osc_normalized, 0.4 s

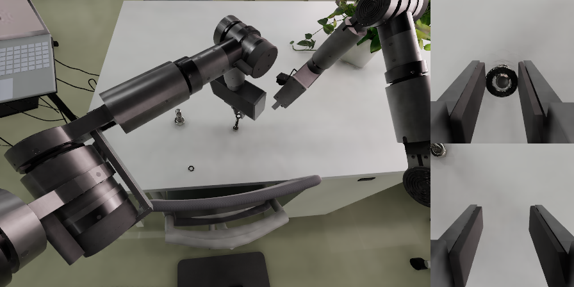R 607 -159 126, 20 18 -96, 68 -73 0, 28. L 606 -42 86, 20 -24 -95, -74 -68 2, 18. Camera 207 97 560, 52 -9 -85, -10 -99 5

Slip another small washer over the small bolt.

[0.000, 0.000, 0.000, 0.000, 0.000, 0.000, 0.30, -0.002, 0.006, -0.023, -0.002, -0.003, -0.003, 0.64]
